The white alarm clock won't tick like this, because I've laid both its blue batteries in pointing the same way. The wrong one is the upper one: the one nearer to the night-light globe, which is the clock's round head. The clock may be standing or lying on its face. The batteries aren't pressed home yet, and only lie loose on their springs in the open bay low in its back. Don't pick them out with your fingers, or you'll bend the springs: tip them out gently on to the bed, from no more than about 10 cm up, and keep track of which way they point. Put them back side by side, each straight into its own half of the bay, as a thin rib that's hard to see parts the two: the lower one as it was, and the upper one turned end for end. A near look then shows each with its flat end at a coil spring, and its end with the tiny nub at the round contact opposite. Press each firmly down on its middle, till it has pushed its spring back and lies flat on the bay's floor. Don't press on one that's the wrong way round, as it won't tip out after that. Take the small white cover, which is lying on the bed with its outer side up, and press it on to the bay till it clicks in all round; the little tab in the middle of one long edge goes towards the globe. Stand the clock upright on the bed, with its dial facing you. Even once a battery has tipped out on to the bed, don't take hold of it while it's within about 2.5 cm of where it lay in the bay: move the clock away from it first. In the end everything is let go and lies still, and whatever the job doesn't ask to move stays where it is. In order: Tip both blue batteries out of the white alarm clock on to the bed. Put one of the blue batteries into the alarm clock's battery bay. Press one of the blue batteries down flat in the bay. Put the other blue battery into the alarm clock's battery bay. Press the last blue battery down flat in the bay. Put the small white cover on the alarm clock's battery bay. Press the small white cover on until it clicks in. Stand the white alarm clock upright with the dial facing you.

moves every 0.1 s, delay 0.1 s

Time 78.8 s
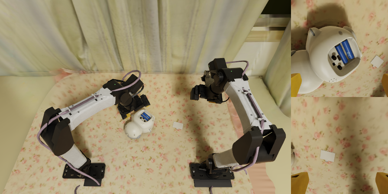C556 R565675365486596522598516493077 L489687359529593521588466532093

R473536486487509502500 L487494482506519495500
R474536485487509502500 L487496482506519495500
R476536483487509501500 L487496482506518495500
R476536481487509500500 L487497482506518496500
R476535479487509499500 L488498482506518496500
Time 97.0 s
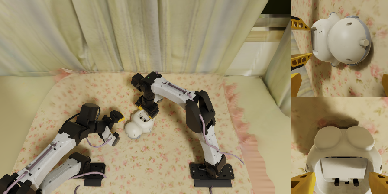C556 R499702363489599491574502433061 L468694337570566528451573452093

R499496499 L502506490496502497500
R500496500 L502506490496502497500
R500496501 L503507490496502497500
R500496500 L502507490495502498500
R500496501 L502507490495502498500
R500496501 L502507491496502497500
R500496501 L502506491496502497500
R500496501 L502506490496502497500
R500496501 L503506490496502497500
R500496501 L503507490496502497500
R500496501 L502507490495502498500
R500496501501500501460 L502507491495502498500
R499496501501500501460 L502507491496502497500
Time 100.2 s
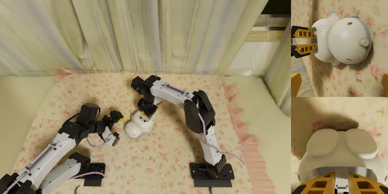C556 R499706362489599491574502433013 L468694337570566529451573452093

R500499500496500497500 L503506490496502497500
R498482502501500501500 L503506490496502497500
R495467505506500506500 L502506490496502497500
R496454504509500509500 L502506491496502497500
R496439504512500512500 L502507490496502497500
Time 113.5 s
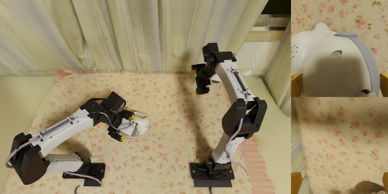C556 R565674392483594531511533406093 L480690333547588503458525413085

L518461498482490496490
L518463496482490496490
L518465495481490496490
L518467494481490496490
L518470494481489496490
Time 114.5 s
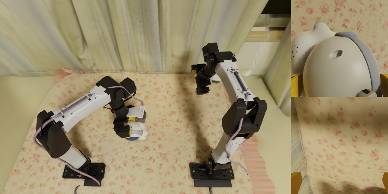C556 R565674392483594531511533406093 L485679328534586463489465407085

L515490493478487496490
L515493493477486497490
L515497493477486497490
L514499493477487497490
L512497493482490496490
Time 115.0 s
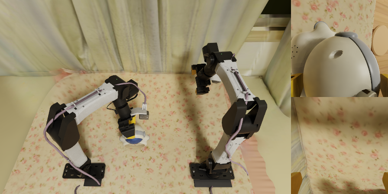C556 R565674392483594531511533406093 L488682326535579449504444417085

L509499494486492495490
L508498495490494494490
L508499497492495494490
L508497498493495494490
L508497499494496493490
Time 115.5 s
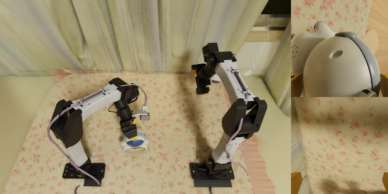C556 R565674392483594531511533406093 L488686324536574443511436424085

L507497499495496493490
L507499499495496493490
L507499499495497493490
L506497499495497494490
L505496499496497495490
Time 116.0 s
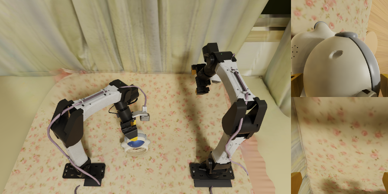C556 R565674392483594531511533406093 L489688324538572442511434425085

L505496499496498495490
L505496499496498495490
L505496499496498495490
L505496499496498495490
L505496499496498495490
L505496499496498495490
L505496499496498495490
L505496499496498495490
L505496500497498496490
L504496500498499496490
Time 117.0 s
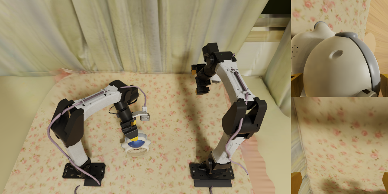C556 R565674392483594531511533406093 L489688324540570441511433427085

L503496500499499497490
L502496500499499497490
L502496500
L502496500
L502496500
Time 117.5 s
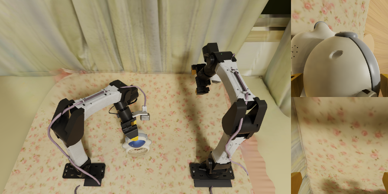C556 R565674392483594531511533406093 L490688324541569441511432428085

L502496500
L502496500
L502497500
L501497500
L501497500
L501498500
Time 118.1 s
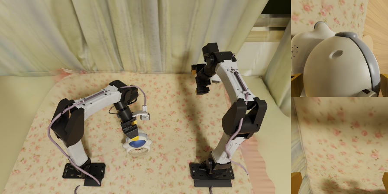C556 R565674392483594531511533406093 L490688324542568440510431428085

L500498500
L500498500
L500498500
L500498500
L500498500
L500498500
L500498500
L500498500501500500514
L500498500501500500509
L500498500501500500508
hold
L497501501502501502500
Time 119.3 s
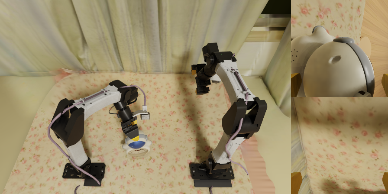C556 R565674392483594531511533406093 L491687324544566440509430429093

L497501501503501502500
L492496505503496497500
L486491509504491492500
L481487511504487487500
L481486510504487485500
L480488507503487484500
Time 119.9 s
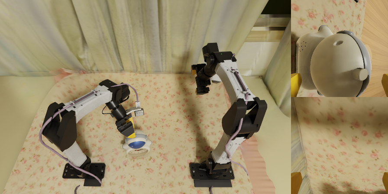C556 R565674392483594531511533406093 L486683327557564447512431429093

L479489506503487484500
L479490507505488486500
L482492507507490489500
L485494507507492492500
L490497504505495495500
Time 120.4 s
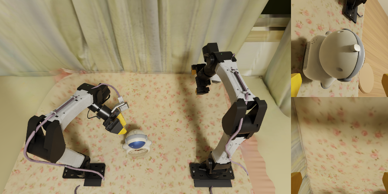C556 R565674392483594531511533406093 L477678331577553464513432428093

L492499504504496497500
L493501504504496499500
L492501504505496499500
L492501503504496500500
L492501504504496500500
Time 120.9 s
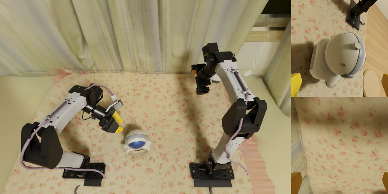C556 R565674392483594531511533406093 L473676333582551474516436425093

L492502504504496500500
L493502503503497500500
L495503501
L497504501
L498504499
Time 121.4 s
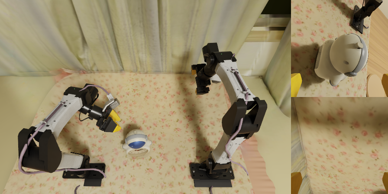C556 R565674392483594531511533406093 L471676335583551479519439423093

L499504499
L499504499
L499504499
L499504499
L499504499
L499504499
L499503500
L499502500
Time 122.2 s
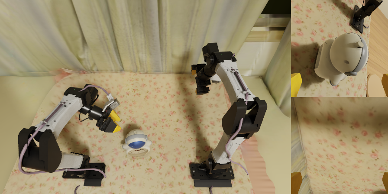C556 R565674392483594531511533406093 L471676334583551479519438423093

L499502500
L499502500
hold
L499502500
L499502500
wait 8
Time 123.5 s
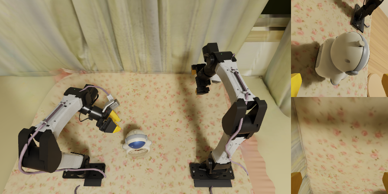C556 R565674392483594531511533406093 L471677334583552479519439423093

hold
hold
hold
hold
hold
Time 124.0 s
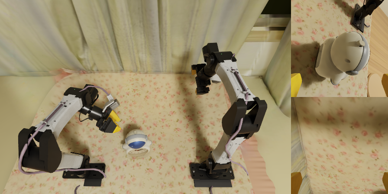C556 R565674392483594531511533406093 L470677334583552479519439423093

done
